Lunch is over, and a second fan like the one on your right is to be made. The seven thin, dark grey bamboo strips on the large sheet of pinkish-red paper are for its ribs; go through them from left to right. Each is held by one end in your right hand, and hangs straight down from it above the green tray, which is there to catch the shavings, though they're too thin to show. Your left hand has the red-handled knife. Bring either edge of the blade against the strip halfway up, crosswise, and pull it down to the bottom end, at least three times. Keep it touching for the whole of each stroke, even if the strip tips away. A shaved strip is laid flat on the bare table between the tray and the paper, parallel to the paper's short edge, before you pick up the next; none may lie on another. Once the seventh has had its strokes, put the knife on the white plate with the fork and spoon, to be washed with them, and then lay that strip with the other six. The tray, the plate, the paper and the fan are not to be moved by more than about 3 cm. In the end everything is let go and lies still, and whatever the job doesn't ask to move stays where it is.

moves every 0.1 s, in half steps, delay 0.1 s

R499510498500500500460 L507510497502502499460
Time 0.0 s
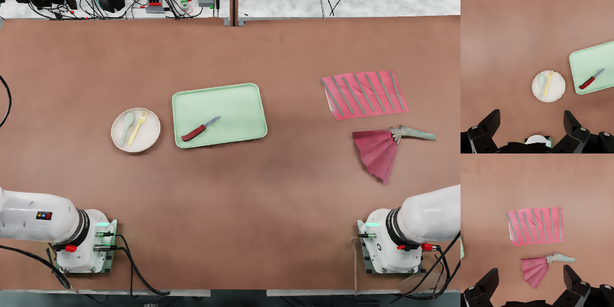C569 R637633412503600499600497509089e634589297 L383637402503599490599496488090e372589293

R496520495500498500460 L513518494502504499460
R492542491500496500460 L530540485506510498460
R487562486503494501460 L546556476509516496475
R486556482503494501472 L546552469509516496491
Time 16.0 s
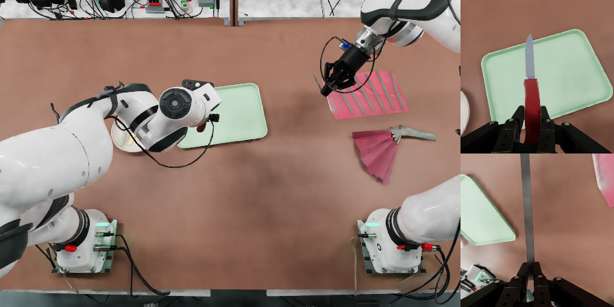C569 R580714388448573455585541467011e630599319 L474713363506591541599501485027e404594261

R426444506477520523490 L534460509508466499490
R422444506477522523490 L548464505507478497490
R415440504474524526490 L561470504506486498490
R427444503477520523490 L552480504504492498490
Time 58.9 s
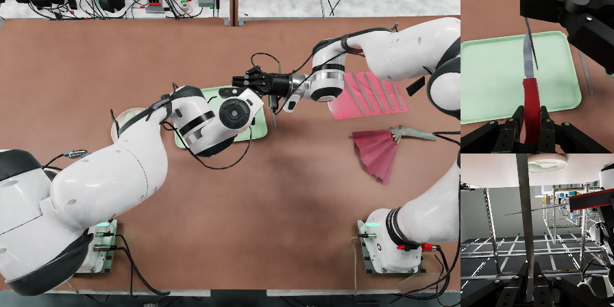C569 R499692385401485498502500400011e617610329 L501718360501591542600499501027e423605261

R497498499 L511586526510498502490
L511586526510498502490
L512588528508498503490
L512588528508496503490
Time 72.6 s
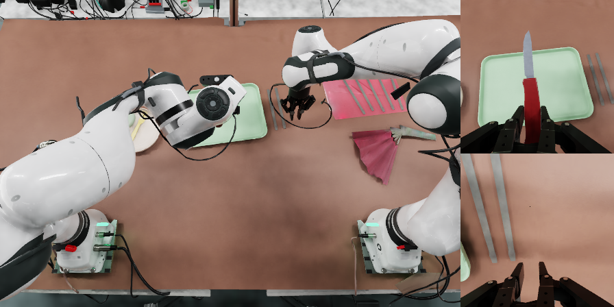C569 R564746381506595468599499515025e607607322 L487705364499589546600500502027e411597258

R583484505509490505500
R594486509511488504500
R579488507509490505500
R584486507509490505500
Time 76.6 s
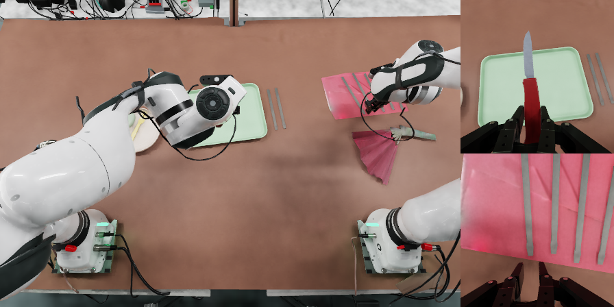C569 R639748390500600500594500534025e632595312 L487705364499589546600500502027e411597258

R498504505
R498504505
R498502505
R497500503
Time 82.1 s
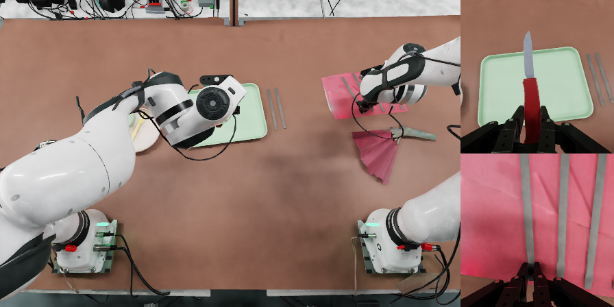C569 R636757395501600500594499534011e631601322 L487705364499589546600500502027e411597258

R479392492478518514490
R462366493470526522490
R448356496466530528490
R430364495465534530490
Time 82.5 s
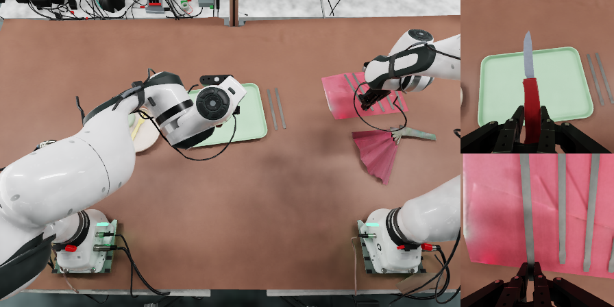C569 R634746394497599490596506526011e631598317 L487705364499589546600500502027e411597258

R417378495464534533490
R403394497464534533490
R392404497464534533490
R382412499463534536490
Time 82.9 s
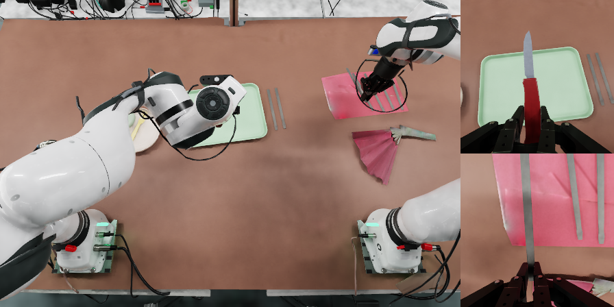C569 R624729392482595474598520507011e632595312 L487705364499589546600500502027e411597258

R376418500463534536490
R380428504465532535490
R385438506466530532490
R402452510473524529490
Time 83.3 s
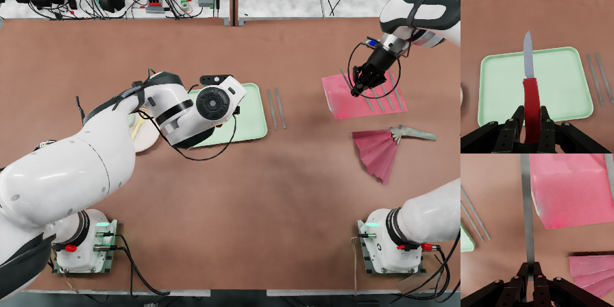C569 R609718390466586463594531486011e632595313 L487705364499589546600500502027e411597258

R402454510473522529490
R397452510472524532490
R404452509475522528490
R400452511473524529490
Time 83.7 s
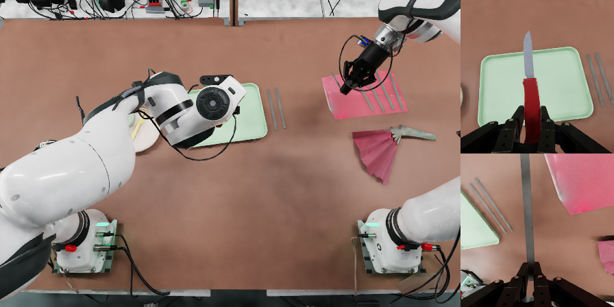C569 R597713389454577457588537471011e631597316 L487705364499589546600500502027e411597258

R394450511474524531490
R402452510476522530490
R398452512476522530490
R396450511474524531490
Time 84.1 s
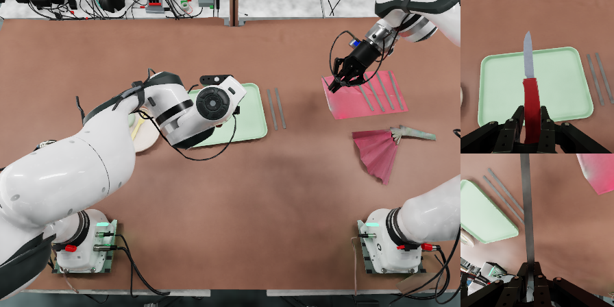C569 R585709388442567454581540457011e630599318 L487705364499589546600500502027e411597258

R403452512476522530490
R400452511474522531490
R396450511472524532490
R403452512476522530490
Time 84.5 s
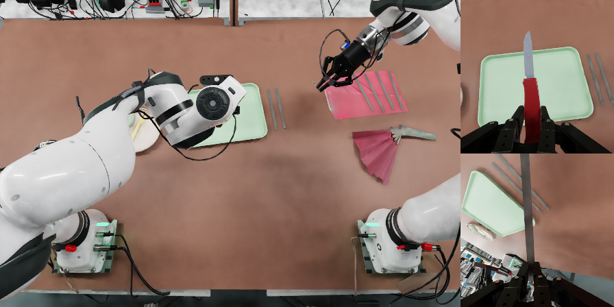C569 R572705387432556453572540443011e629600320 L487705364499589546600500502027e411597258

R400454511476524530490
R397454508474526531490
R405456507476524530490
R401458504475524528490
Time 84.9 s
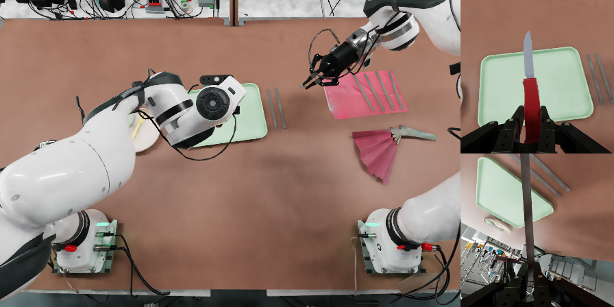C569 R559702387422544455561538431011e628601322 L487705364499589546600500502027e411597258

R397458504473526529490
R405460507477524527490
R402462506477526527490
R397466508477528527490
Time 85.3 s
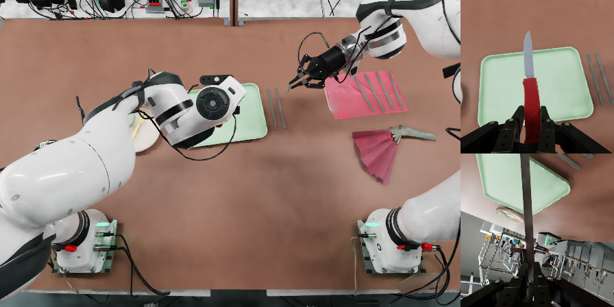C569 R547699386414530459550534420011e627603323 L487705364499589546600500502027e411597258

R406468510478526525490
R402472510478526525490
R398470512476528526490
R408472514479528522490
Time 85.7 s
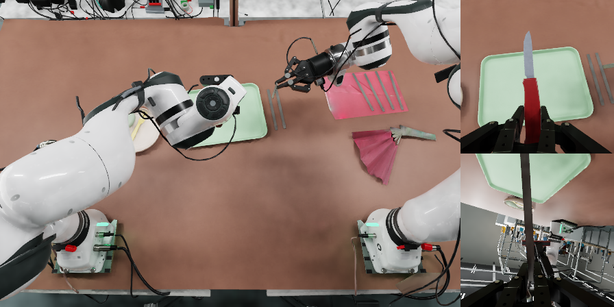C569 R534696385408517465538527412011e625604324 L487705364499589546600500502027e411597258

R404474511477528523490
R403474512475530524490
R411474515479528522490
R412478514479528522490
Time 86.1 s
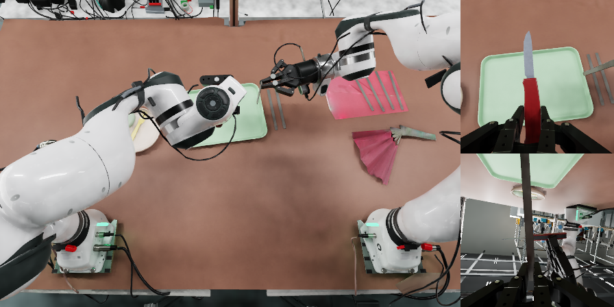C569 R521695384403504475526518405011e622605325 L487705364499589546600500502027e411597258

R418478516481526521490
R423478518480526520490
R436480519484522518490
R445482520487520515490
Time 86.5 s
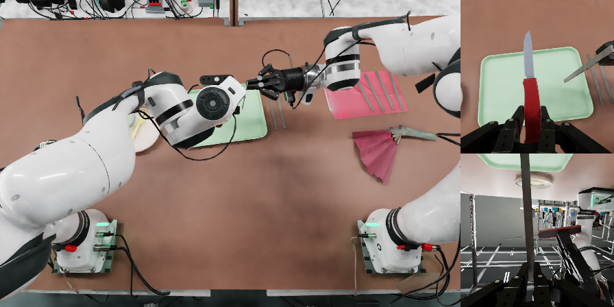C569 R510694383401495484516509402011e619607327 L487705364499589546600500502027e411597258

R455482522490520513490
R462482523492518512490
R467482523494518511490
R470484522494516511490
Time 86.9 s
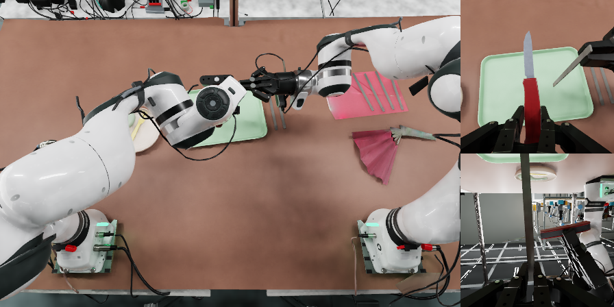C569 R504693383401490489511503401011e617608327 L487705364499589546600500502027e411597258

R472484521495516509490
R472486521495516509490
R472484521495516509490
R478484520497514508490
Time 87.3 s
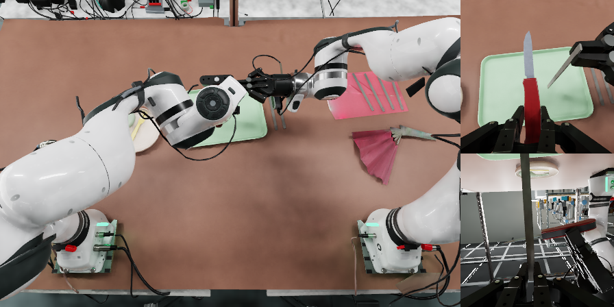C569 R501693383401488493508500400011e616609328 L487705364499589546600500502027e411597258

R483486521501512506490
R488486523501512506490
R491486524502512506490
R491484524502512506490
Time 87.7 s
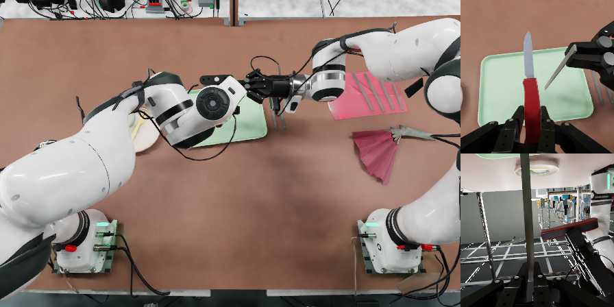C569 R500693382401487494507499400011e616609328 L487705364499589546600500502027e411597258

R491486524502510506490
R493488518502508506490
R493492514503506503490
R495494509503504503490
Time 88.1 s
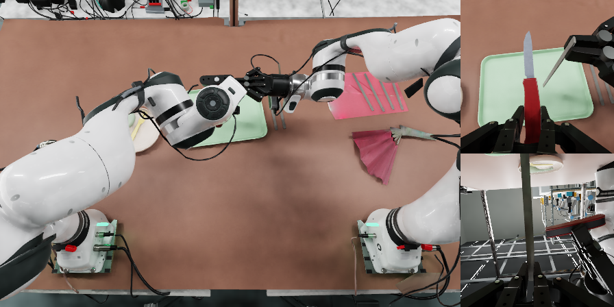C569 R499692384401485497503498400011e615609328 L487705364499589546600500502027e411597258

R496496506
R497498503
hold
hold
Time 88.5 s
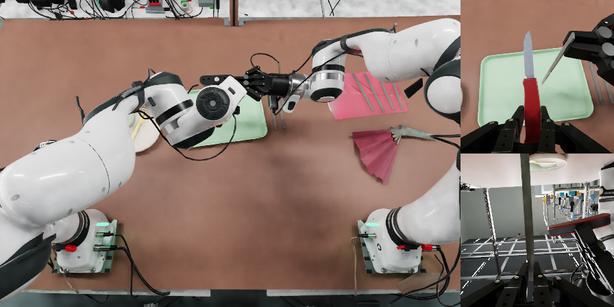C569 R499691385401484498502499400011e615609328 L487705364499589546600500502027e411597258

hold
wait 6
L524510494
L550520489
L560532491
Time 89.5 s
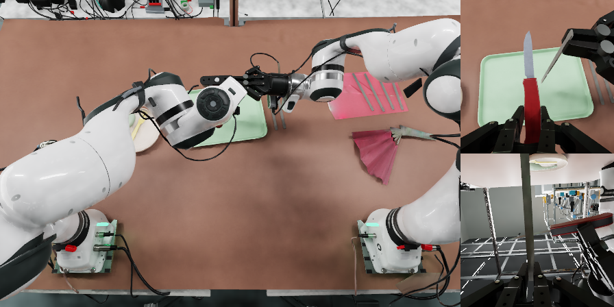C569 R498691385401484498502499400011e615609328 L488706363499589545600500502027e412598259

L564536501
L546544510
L533554516505496502490
L523562518507496501490
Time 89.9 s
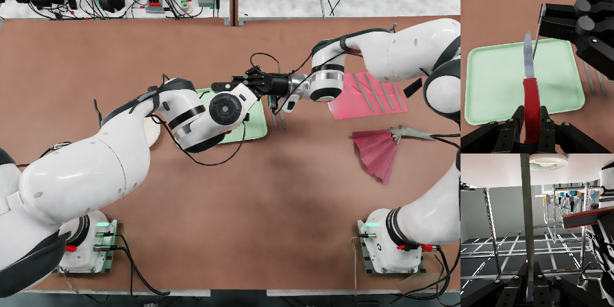C569 R498691385401484498502499400011e615609328 L495711361500590543600500500027e416600261

L519568518507496501490
L518572516508498499490
L517572514506498499490
L515574515506498499490
